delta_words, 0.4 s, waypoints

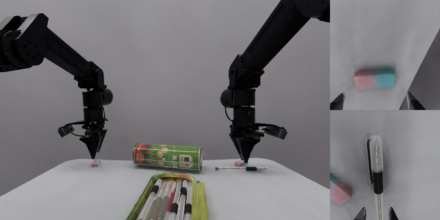R 223 150 501, 0 100 0, -4 0 -100, 22. L -224 148 567, 1 100 7, -16 -6 99, 60. Camera 190, 0 3 100, 100 1 0

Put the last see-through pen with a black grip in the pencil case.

R left 1 down 33 away 2 tipaway 0 open 1 L right 0 open 1
